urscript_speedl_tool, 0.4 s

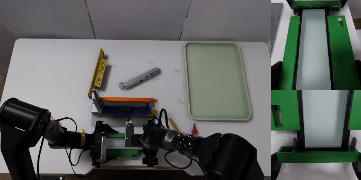R 61 906 130, 1 100 1, 3 -1 100, 92. L -74 909 133, 79 61 -2, -3 2 -100, 93. Camera 929, 1 93 37, 100 -1 0

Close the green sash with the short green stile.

speedl(in_tool([0.012, 0.001, 0.002, 0.00, 0.00, 0.00]), a=5) # right
rq_move(123) # right
speedl(in_tool([0.000, 0.000, 0.000, 0.00, 0.00, 0.00]), a=5) # left
rq_move(123) # left
